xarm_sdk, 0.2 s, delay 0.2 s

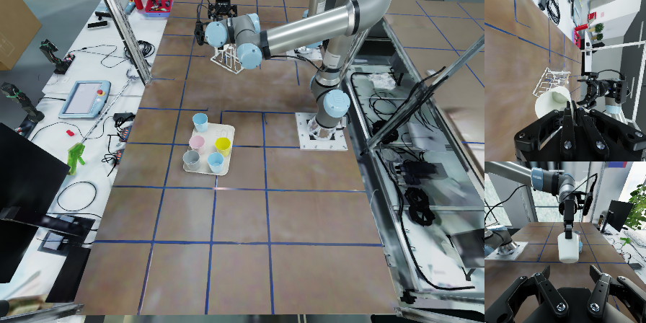R 545 -24 324, -1 88 -47, 100 1 0, 84. L 545 75 342, 1 -87 -48, 1 -48 87, 4. Camera 456 1067 910, -3 -48 -88, -100 -1 4
right.set_servo_cartesian([545.0, -24.4, 323.9, -179.8, -62.0, 90.2])
right.set_gripper_position(848)
left.set_servo_cartesian([545.0, 75.2, 342.4, 119.0, 0.2, 0.9])
left.set_gripper_position(37)

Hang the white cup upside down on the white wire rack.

right.set_servo_cartesian([544.9, -14.1, 318.6, -179.6, -61.9, 90.0])
left.set_servo_cartesian([544.5, 74.8, 343.8, 118.9, 0.1, 0.9])
left.set_gripper_position(0)
